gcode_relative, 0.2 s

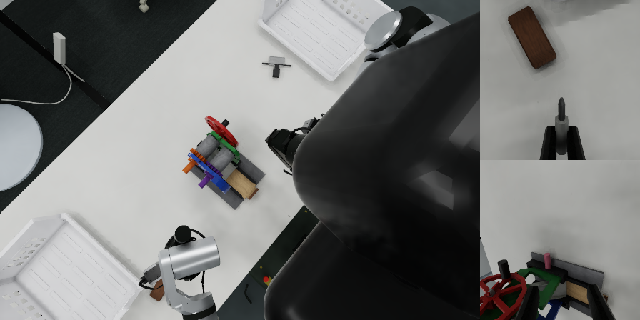R 220 -125 141, 50 1 -87, -87 -2 -50, 53. L 215 286 76, 9 25 -96, 96 -28 2, 11. Camera 170 86 932, 13 -14 -98, -75 -66 0

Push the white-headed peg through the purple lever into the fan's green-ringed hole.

T1 G91 G1 X0.0 Y0.0 Z0.0 A0.0 B0.0 C0.0 S52.3
T2 G91 G1 X5.8 Y7.9 Z1.9 A9.1 B1.2 C-16.1 S0.0
